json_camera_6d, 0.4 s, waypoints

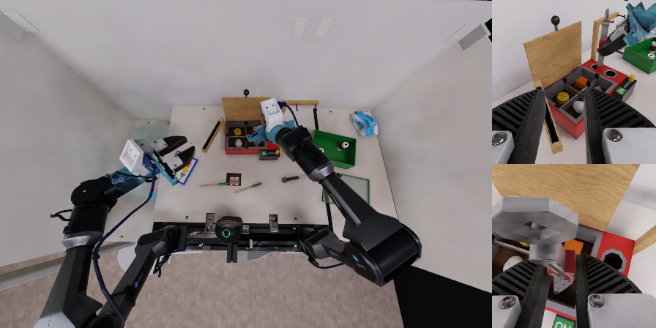R 64 -147 575, -23 -39 89, 94 -34 10, 19. L -182 -57 456, 69 -55 46, 69 70 -19, 32. Camera 691, 1 -28 -96
{"right": {"position": [0.064, -0.147, 0.575], "rotation": [-0.260, -0.855, -0.448, 0.937, -0.337, 0.098], "gripper": 0.019}, "left": {"position": [-0.182, -0.057, 0.456], "rotation": [0.218, -0.447, -0.868, 0.686, 0.702, -0.189], "gripper": 0.032}}

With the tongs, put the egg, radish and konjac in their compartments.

{"right": {"position": [0.132, -0.150, 0.580], "rotation": [-0.179, -0.903, -0.391, 0.976, -0.214, 0.047], "gripper": 0.009}, "left": {"position": [-0.182, -0.057, 0.456], "rotation": [0.218, -0.447, -0.867, 0.686, 0.702, -0.189], "gripper": 0.032}}
